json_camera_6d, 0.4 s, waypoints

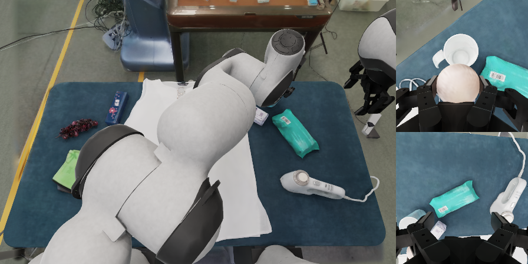R 447 -94 609, 2 43 90, 4 90 -44, 85. L 274 -159 784, 23 12 96, 77 58 -26, 57. Camera 837, -1 -39 -92
{"right": {"position": [0.447, -0.094, 0.609], "rotation": [0.999, -0.043, -0.004, 0.037, 0.900, -0.435], "gripper": 0.085}, "left": {"position": [0.274, -0.159, 0.784], "rotation": [0.595, -0.803, -0.040, 0.770, 0.583, -0.260], "gripper": 0.057}}

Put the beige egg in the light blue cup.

{"right": {"position": [0.447, -0.094, 0.610], "rotation": [0.999, -0.044, -0.005, 0.037, 0.900, -0.434], "gripper": 0.085}, "left": {"position": [0.310, -0.188, 0.817], "rotation": [0.588, -0.806, -0.069, 0.769, 0.584, -0.261], "gripper": 0.017}}
